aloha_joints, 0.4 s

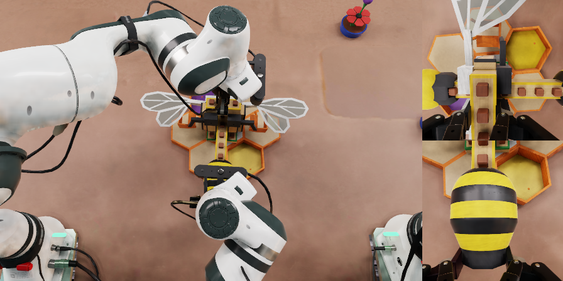R joints -20 -54 103 -126 49 130 59, 91 13 113, 28 -2 -96, -6 -100 0, 57. L joints -75 19 18 -106 -5 125 39, 338 -2 197, 0 0 -100, -100 7 0, 32. Camera -89 19 1042, 36 1 -93, 0 -100 -2
[-1.316, 0.330, 0.319, -1.854, -0.080, 2.175, 0.681, 0.37, -0.350, -0.937, 1.793, -2.192, 0.848, 2.275, 1.028, 0.65]

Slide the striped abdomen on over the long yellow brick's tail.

[-1.314, 0.337, 0.317, -1.850, -0.084, 2.175, 0.682, 0.00, -0.402, -0.931, 1.798, -2.185, 0.855, 2.282, 0.983, 0.19]
